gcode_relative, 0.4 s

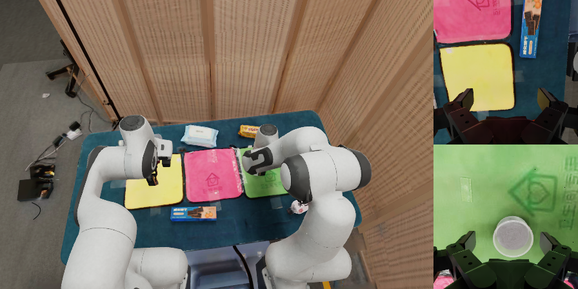R 481 -194 47, 1 0 -100, -100 -9 -1, 85. L 337 255 310, 1 1 -100, -100 -2 -1, 85. Camera -100 25 1194, 53 -1 -85, -4 -100 -1

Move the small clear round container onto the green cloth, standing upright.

T1 G91 G1 X0.6 Y-0.3 Z28.1 A0.0 B-0.1 C0.0 S84.9
